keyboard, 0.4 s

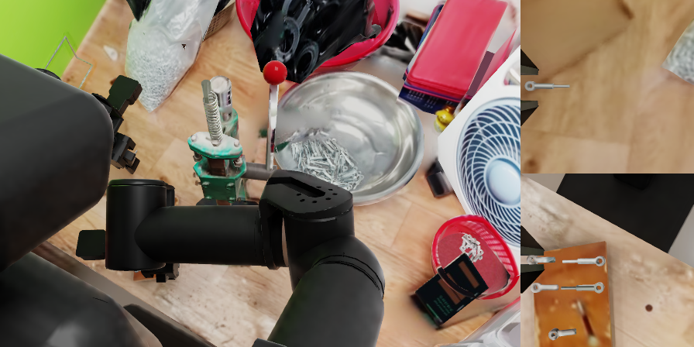R -170 915 238, 1 100 -1, 0 1 100, 9. L -287 927 467, 5 99 12, 92 -1 -38, 25. Camera 947, 0 90 43, 100 0 0

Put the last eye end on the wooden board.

R> f3 z13 L> d1 f3 s1 x25
